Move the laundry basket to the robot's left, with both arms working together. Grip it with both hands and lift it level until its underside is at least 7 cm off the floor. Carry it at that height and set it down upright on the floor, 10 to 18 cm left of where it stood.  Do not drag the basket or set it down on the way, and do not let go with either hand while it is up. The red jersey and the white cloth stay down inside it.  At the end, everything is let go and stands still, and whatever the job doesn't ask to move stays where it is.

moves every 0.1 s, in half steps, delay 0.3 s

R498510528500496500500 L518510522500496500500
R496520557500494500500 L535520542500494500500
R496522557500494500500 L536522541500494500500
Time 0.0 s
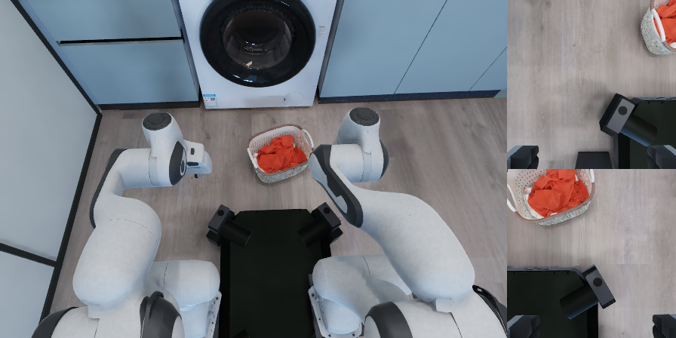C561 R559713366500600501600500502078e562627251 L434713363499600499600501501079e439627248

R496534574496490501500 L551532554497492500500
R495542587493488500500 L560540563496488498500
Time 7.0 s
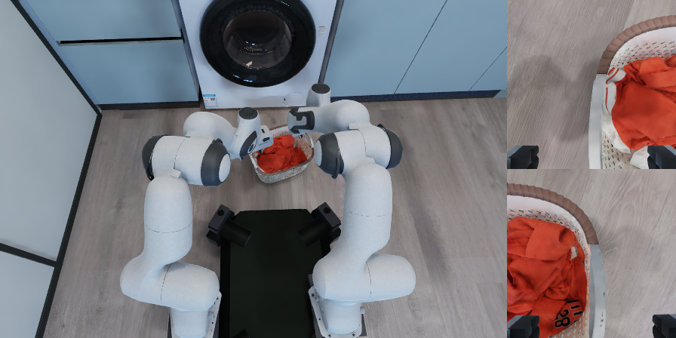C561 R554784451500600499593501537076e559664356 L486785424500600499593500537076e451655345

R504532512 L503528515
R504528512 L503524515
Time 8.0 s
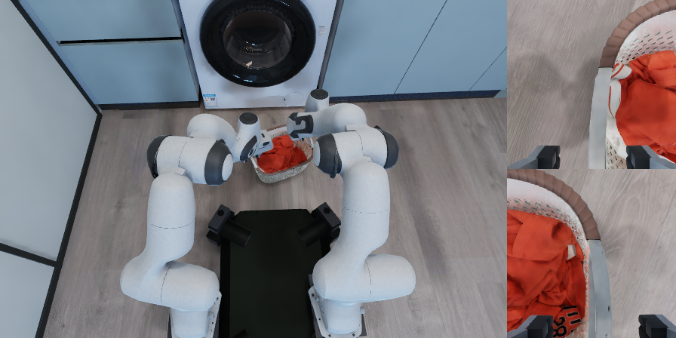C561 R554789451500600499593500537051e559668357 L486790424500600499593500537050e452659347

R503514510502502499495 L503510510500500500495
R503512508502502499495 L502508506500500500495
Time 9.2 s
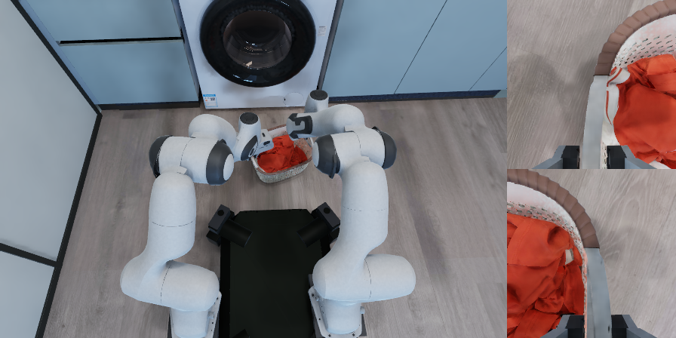C561 R554791453500600500593500537018e559670358 L487791426500600500593500537015e453661348

R502496496500502500495 L497498495498500501495
R502496496500502500495 L497498495498500501508
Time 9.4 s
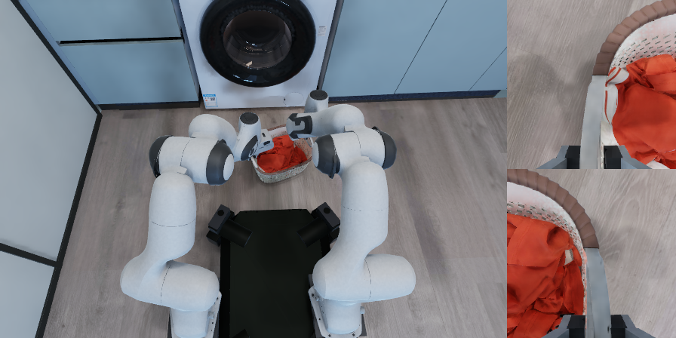C561 R554791453500600500593500537014e559670358 L487791426500600500593500537015e453661348

R502496496500502500508 L497498495
R502496496 L497498495
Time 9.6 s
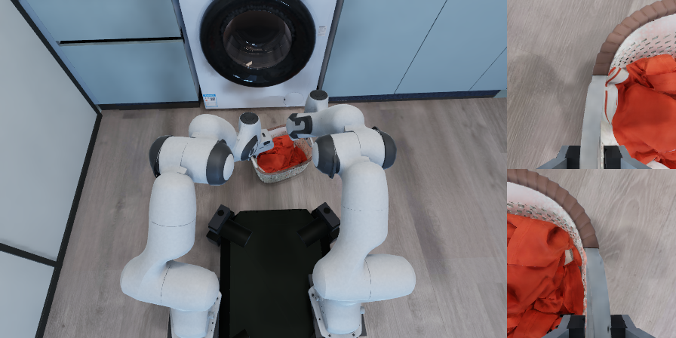C561 R554791453500600500593500537014e559670358 L487791426500600500593500537015e453661348

R502496496 L497498495
R502496496 L497498495
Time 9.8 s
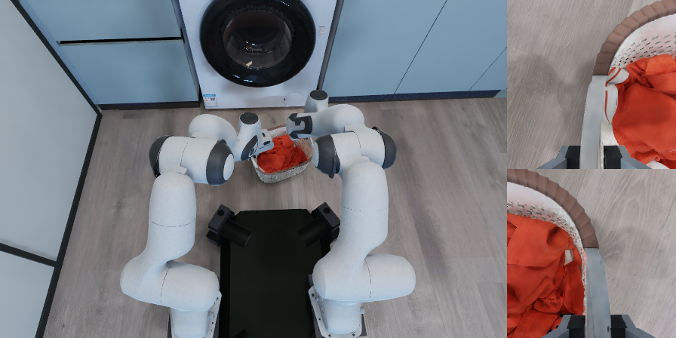C561 R554791453500600500593500537014e559670358 L487791426500600500593500537015e453661348

R502496496 L497498495
R502496496 L497498495
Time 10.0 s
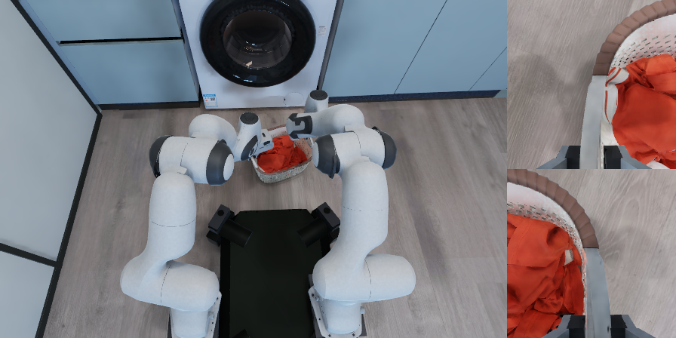C561 R554791453500600500593500537014e559670358 L487791426500600500593500537015e453661348

R502496496 L497498495
R502496499 L498498497
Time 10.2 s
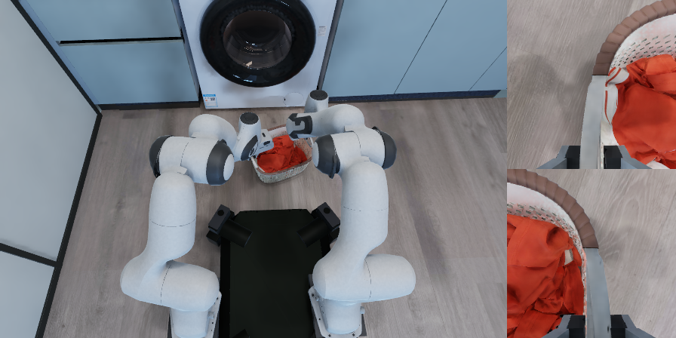C561 R554791453500600500593500536014e559670358 L487791426500600500593500537015e453661348

L496498498
L496498498
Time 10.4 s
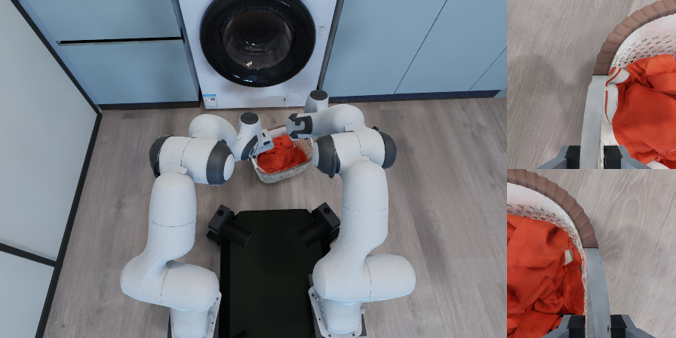C561 R554791453500600500593500536014e559670358 L487791426500600500593500537015e453661348

R501496502 L497498500
R501496502 L497498500
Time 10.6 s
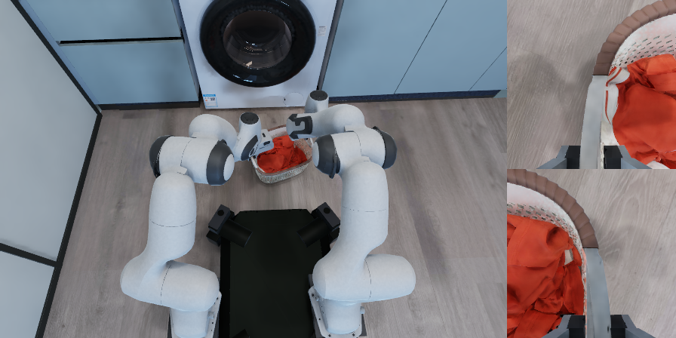C561 R554791452500600500593500536014e559670358 L487791426500600499593500537015e453661348

R501498502
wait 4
R503484500500498500504 L499486498500500500504
R503470500 L499470498
R501430502 L499430498
R502398499 L500396497
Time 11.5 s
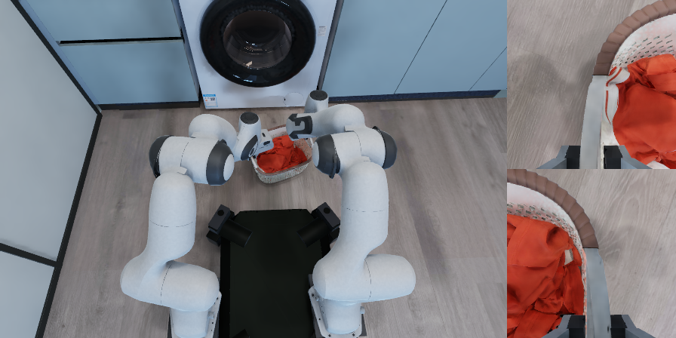C561 R554790452500600500593500536014e559669358 L487791426500600500593500537015e453660348

R502366496 L501366494
R503350493 L501348492
